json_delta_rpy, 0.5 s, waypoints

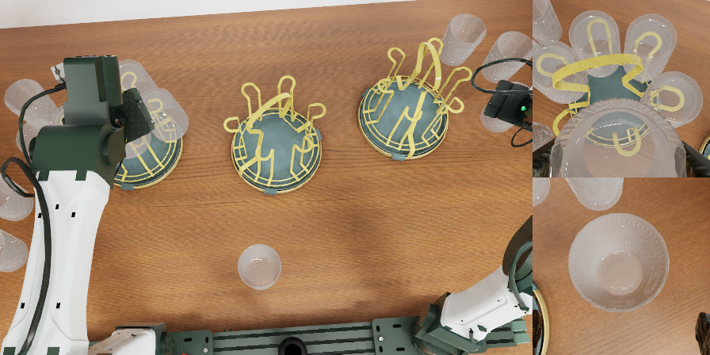R 400 -468 131, 49 -27 -83, -48 -88 1, 93. L 365 270 265, 59 22 -78, 38 -93 2, 69. Camera 15 32 903, 34 0 -94, -6 -100 -2

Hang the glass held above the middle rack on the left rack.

{"right": {"position": {"x": 25.1, "y": -11.7, "z": -30.0}, "rotation": {"roll": -0.2, "pitch": -0.8, "yaw": -0.3}, "grip": 1.00}, "left": {"position": {"x": 6.4, "y": -3.5, "z": -57.5}, "rotation": {"roll": 0.7, "pitch": 4.1, "yaw": 0.3}, "grip": 0.30}}
